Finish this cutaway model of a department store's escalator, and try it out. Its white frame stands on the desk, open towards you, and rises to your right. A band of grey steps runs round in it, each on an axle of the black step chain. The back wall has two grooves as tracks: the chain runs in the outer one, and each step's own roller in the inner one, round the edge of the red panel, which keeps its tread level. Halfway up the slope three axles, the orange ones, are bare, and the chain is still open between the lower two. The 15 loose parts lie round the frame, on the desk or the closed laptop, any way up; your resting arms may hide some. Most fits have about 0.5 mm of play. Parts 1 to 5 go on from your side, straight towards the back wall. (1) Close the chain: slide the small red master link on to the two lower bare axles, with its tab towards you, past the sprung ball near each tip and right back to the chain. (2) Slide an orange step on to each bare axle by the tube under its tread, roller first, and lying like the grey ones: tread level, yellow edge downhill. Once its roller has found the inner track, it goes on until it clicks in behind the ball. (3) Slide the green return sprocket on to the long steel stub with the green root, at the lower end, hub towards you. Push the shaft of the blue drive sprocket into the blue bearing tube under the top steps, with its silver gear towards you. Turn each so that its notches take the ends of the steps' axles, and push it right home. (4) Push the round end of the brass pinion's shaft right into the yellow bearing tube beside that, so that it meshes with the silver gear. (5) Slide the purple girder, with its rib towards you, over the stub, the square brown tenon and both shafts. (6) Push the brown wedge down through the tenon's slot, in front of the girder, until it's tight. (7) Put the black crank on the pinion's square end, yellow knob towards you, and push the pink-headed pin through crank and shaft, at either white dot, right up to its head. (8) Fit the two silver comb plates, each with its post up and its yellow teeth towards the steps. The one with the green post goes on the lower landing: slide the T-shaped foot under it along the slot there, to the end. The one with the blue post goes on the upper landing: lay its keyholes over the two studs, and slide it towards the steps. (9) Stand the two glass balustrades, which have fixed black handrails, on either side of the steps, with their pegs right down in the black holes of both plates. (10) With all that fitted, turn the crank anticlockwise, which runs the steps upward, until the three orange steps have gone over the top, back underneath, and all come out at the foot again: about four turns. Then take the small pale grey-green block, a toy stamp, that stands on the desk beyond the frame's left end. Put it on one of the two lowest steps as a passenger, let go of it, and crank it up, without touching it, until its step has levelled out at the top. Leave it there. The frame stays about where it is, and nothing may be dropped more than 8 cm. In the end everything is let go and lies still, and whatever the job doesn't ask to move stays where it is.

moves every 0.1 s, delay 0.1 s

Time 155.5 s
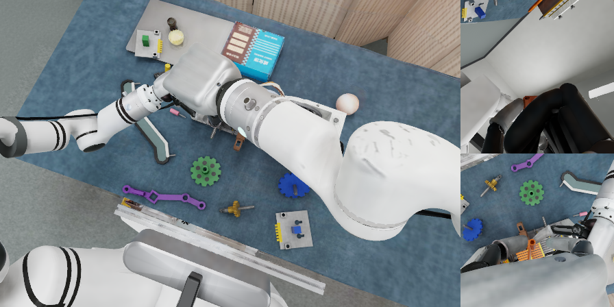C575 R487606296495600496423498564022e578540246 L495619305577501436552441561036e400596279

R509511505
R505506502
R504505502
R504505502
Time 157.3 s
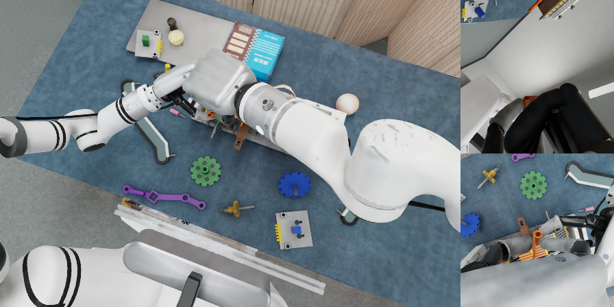C575 R492613299495600496423499564007e582547245 L495619306577501436552441562036e400596279

hold
hold
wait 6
L500500499500500500526
L500500499500500500526
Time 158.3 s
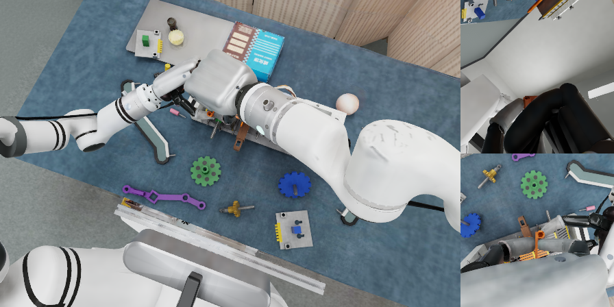C575 R493613299495600496423499564001e582547245 L495619306577501436552441562036e400596280

L500500499500501500519
L500500502500500500506
L500500502
hold
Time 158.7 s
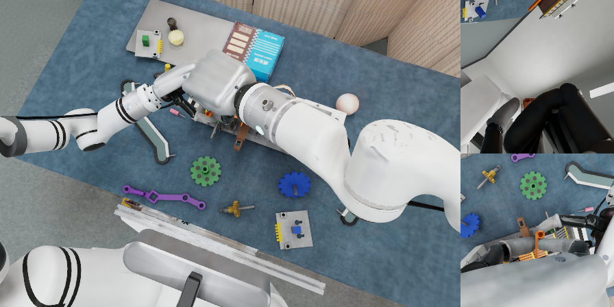C575 R492613299495600496423498564001e582547245 L495618305576501435552440561050e400596280

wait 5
L498499502
L495497504
L492495508
L489493511
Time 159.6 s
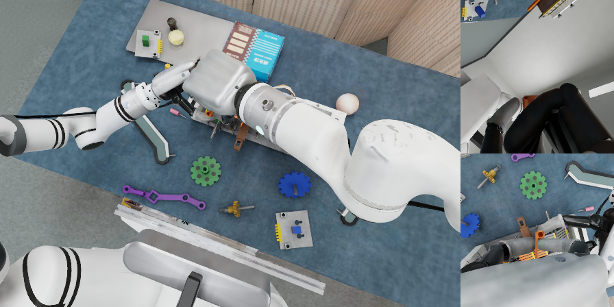C575 R492613299495600496423498564001e582547245 L494617307576500435552441561050e400595280

L489493511
L490493510
L491494509
L494495506
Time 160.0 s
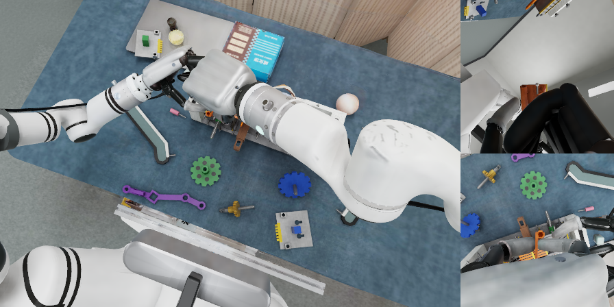C575 R492613299495600496423498564001e582547245 L489615311576500435552441561050e399593281

L495496505
L495496505
L494496506
L494495505
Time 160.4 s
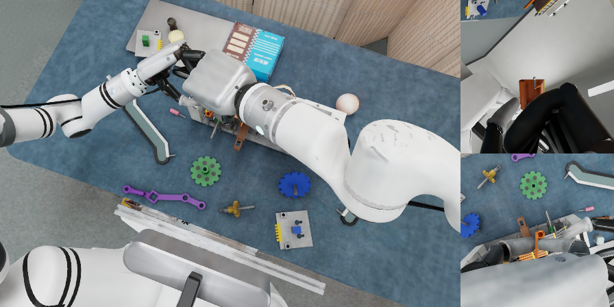C575 R492613299495600496423498564001e582547245 L488614312576501435552441561050e398592281

L495495505
L496497504
L498498502
hold
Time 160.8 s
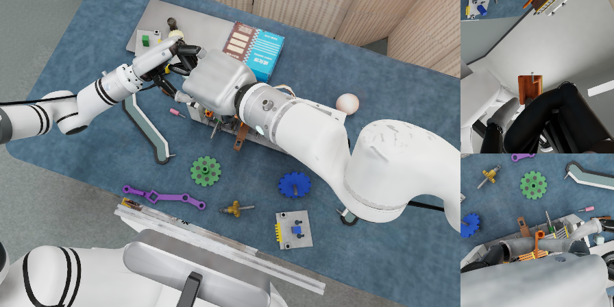C575 R492613299495600496423498564001e582547245 L486613313576501436552441561050e397590281

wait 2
L492499505501498502500
L485499509501496503500
L477506512502490507500
L473513511502487510500
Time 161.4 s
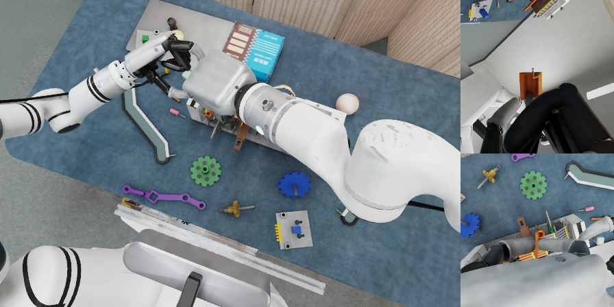C575 R492613299495600496423498564001e582547245 L481613316580506441551441563050e393587279

L469515510502486511500
L469515510502485512500
R504502509498501500500 L469515509502485511500
R508504518497502501500 L469514509502485511500
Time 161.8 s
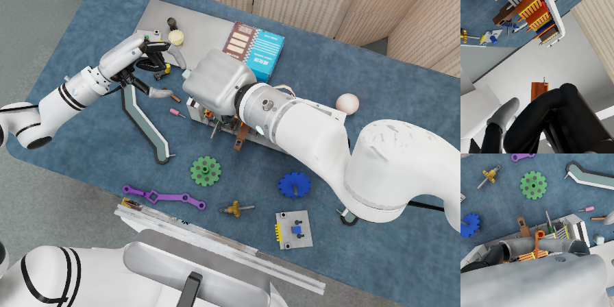C575 R492613300495600495423499564001e582547246 L469619320589522459546447571050e384580272

R509506522495505504500 L470513509501485511500
R505508520492507506500 L470512510501486511500
R499508511490510508500 L470513510502486511500
R493507503488511509500 L470513510503485511500
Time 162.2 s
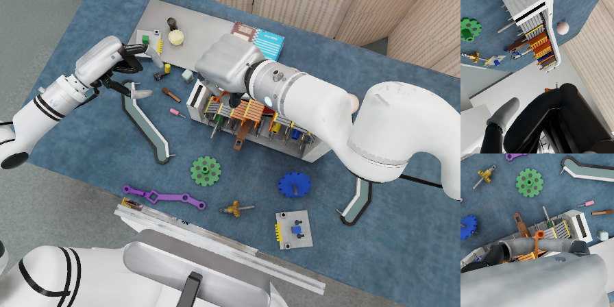C575 R495616308487598486430501572001e580546247 L457625323590538479538451578050e378575263

R490507499488511510500 L470513509502485511500
R491506499488512509500 L470513509501485510500
R490505498488512509500 L470514509502485510500
R490504500489513509500 L470515509502485510500
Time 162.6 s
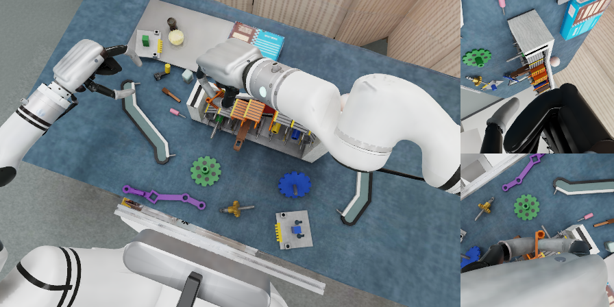C575 R491619308471591472443507582001e578550250 L444630327585553500529454584050e375572256

R494502500494507505500 L473515508501487509500
L479514506501489507500
L483512505501491506500
L491507502500495503500
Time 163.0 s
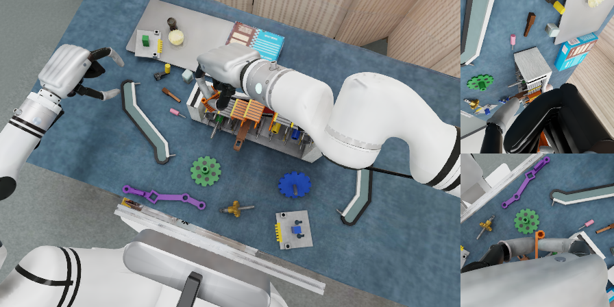C575 R489619308465588469448510585001e577552251 L434636330576563515520455587050e373574250

L493505502500496502500
L492506502501495503500
L492507502501495503500
L494505502500497502500
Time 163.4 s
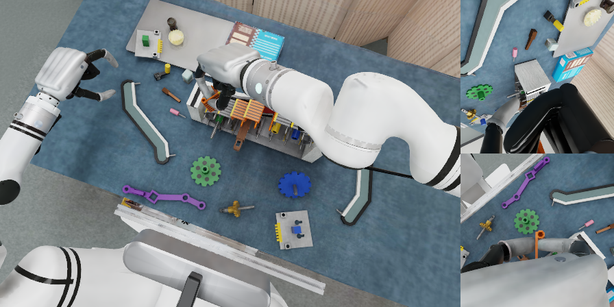C575 R489619308465588469448510585001e577552251 L431639331572567520517455588050e373576249

L495504502500497501500
L494505501501497502500
L494505501501497502500
L493504502500497502500
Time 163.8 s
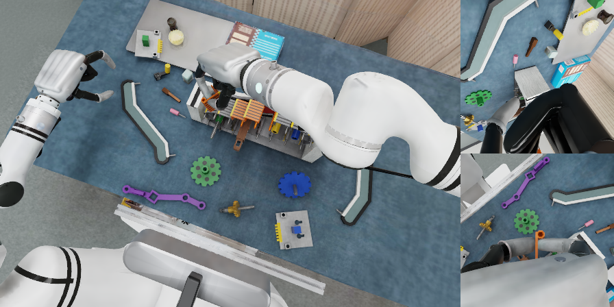C575 R489619308465588469448509585001e577552251 L429640331569568523515455588050e373577248

L496503502
L499501500
hold
hold
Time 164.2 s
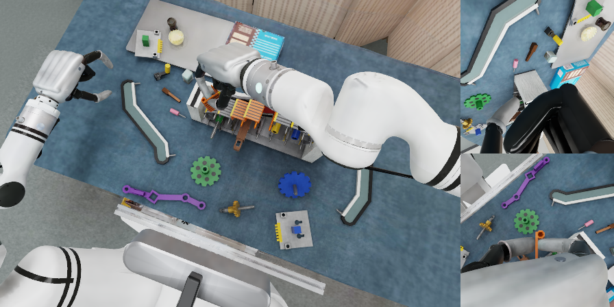C575 R489619308465588469448509585001e577553251 L428641332568569524514455588050e373577247

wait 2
R496501499495506504500
R491503499491511508500
R490504500490513509500
R491504501490513509500
R491503502490513508500
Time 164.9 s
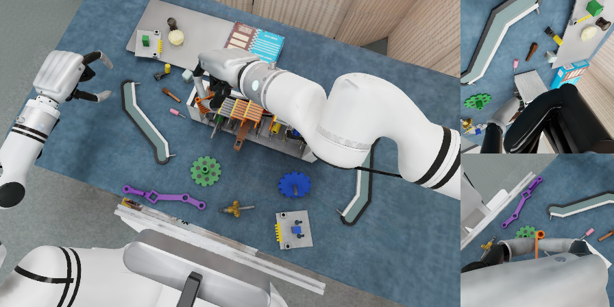C575 R485620308448578465462517591001e576556253 L428641332568569524514455588050e373577247

R491503501490513508500
R490503502490513509500
R491503503491513509500
R492502504491514508500
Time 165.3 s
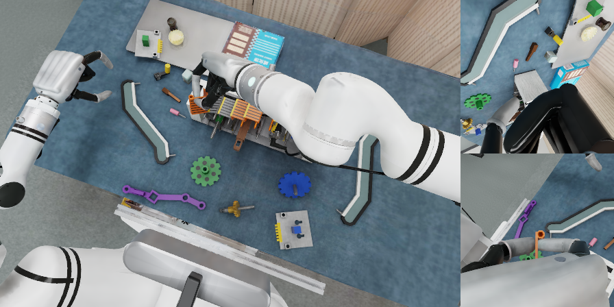C575 R482620309432565466479527594001e574560255 L428641332568569524514455588050e373577247

R492502504491514508500
R492502505492514508500
R493502505492514508500
R493502505492514508500
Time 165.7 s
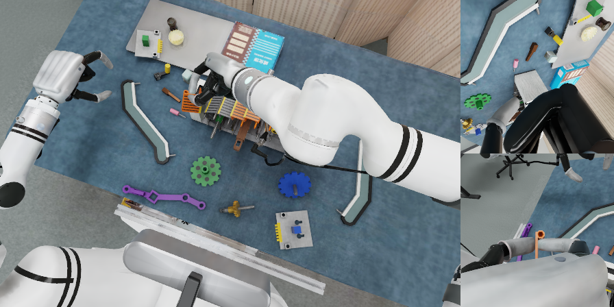C575 R479621311418552474495538592001e571564257 L428641332568569524514455588051e373577247

R494501506492514508500
R495502507493514508500
R496502508493515508500
R496502507493515508500
